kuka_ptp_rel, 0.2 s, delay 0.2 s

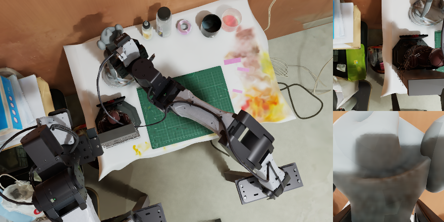R joints 37 125 88 24 12 2, 530 122 194, 89 41 -21, 42 -91 1, 53. L joints 14 78 98 -83 6 12, 279 281 311, 47 0 -88, 1 -100 0, 98. Camera 162 79 1157, 14 -5 -99, -28 -96 1

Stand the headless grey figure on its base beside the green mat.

R: PTP_REL {A1 0.06, A2 0.98, A3 -0.82, A4 1.50, A5 0.29, A6 0.20}
R: GRIP(12.2)
